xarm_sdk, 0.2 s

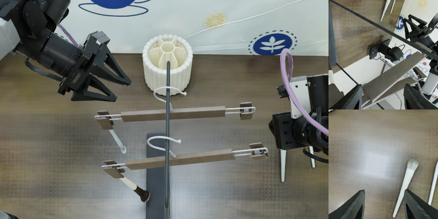R 241 -254 161, 52 15 -84, 22 -98 -4, 40. L 250 84 282, -21 -81 -55, 24 -59 77, 44. Camera -83 -8 808, 48 1 -88, 2 -100 0
right.set_servo_cartesian([240.7, -253.7, 160.9, -177.6, -32.4, 11.3])
right.set_gripper_position(383)
left.set_servo_cartesian([250.1, 83.9, 281.6, 125.7, 18.5, -1.6])
left.set_gripper_position(413)

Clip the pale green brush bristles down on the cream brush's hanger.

right.set_servo_cartesian([242.3, -264.7, 133.9, -179.2, -34.9, 5.7])
right.set_gripper_position(374)
left.set_servo_cartesian([244.3, 80.1, 298.5, 125.7, 9.2, -5.6])
left.set_gripper_position(416)
